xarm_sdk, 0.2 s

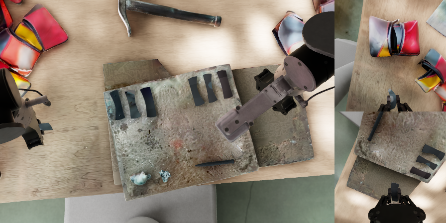R 324 -248 83, 0 0 -100, 80 59 0, 15. L 272 195 67, 0 1 -100, 94 33 0, 14. Camera 151 -7 857, 19 -6 -98, -2 -100 6
right.set_servo_cartesian([324.1, -248.3, 82.7, 180.0, 0.0, 126.4])
right.set_gripper_position(178)
left.set_servo_cartesian([271.6, 195.2, 66.6, 179.9, -0.5, 109.3])
left.set_gripper_position(173)

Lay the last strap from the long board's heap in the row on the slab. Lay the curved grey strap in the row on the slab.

right.set_servo_cartesian([327.6, -225.9, 81.5, 180.4, -0.1, 135.9])
right.set_gripper_position(0)
left.set_servo_cartesian([272.0, 195.5, 65.7, 179.8, 0.1, 115.4])
left.set_gripper_position(0)
